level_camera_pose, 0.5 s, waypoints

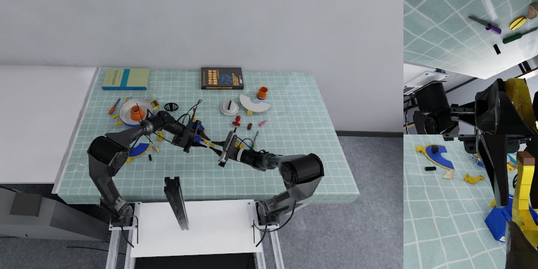R 65 827 448, -81 31 51, 39 -38 84, 18. L 29 812 456, 79 60 -10, 39 -37 84, 27. Camera 968, 1 85 52, 100 -2 0
R516707362419531551539462584018 L507703364579560490539463584027

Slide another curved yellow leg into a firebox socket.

R516707362419531551538462584000 L507703364579560491538462584000
